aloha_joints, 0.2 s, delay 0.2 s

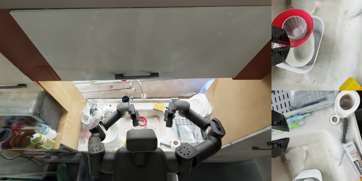R joints -60 -61 72 -105 24 -34 83, 378 -264 277, -3 -6 -100, 23 97 -7, 16. L joints -47 21 -60 -75 -44 -35 -78, 420 18 168, -2 -16 -99, -20 97 -15, 3. Camera -87 10 1509, 54 1 -84, 0 -100 -1
[-0.813, 0.371, -1.053, -1.313, -0.775, -0.607, -1.358, 0.03, -1.055, -1.070, 1.258, -1.825, 0.414, -0.598, 1.454, 0.17]

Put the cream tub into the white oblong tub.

[-0.809, 0.360, -1.065, -1.282, -0.794, -0.615, -1.327, 0.00, -1.064, -1.103, 1.249, -1.837, 0.397, -0.619, 1.456, 0.18]
